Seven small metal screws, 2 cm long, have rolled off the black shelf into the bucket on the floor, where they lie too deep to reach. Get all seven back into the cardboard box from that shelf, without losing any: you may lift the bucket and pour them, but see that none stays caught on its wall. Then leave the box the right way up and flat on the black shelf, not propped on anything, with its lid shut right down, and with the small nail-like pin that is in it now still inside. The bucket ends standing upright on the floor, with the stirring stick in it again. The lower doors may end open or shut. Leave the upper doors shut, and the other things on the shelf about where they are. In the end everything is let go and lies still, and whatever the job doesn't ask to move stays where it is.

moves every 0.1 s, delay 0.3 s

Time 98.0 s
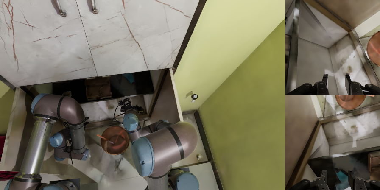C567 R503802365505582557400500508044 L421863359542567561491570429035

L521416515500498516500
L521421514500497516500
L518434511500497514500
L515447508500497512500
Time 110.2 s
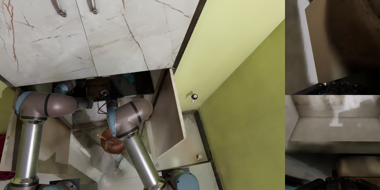C567 R462849412485560578402500482006 L407843446524559577482581444000

L503471486
L503473483
L504473482
L504475479
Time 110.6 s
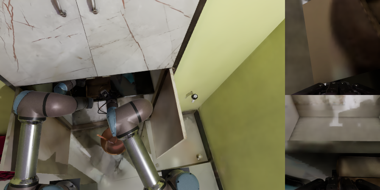C567 R462849412485560578402500482006 L409836445524559577482581444000

L505477478
L505480477
L505483477
L504486480
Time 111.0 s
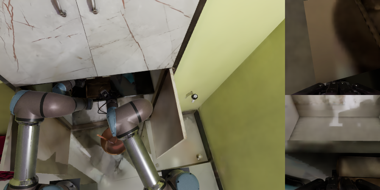C567 R462849412485560578402500482006 L409830440524559577482581444000

L504488480
L504489479
L504491480
L504492479
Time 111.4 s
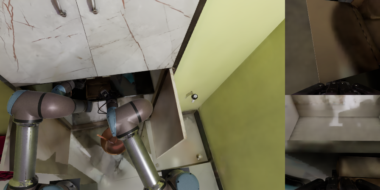C567 R462849412485560578402500482006 L410826435524559577482581444000

L505494479
L505495480
L505497479
L505498478
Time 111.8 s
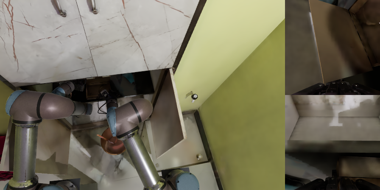C567 R462849412485560579402500482006 L411823430524559577482581444000

L505499479
L505500479
L505500479
L505500479
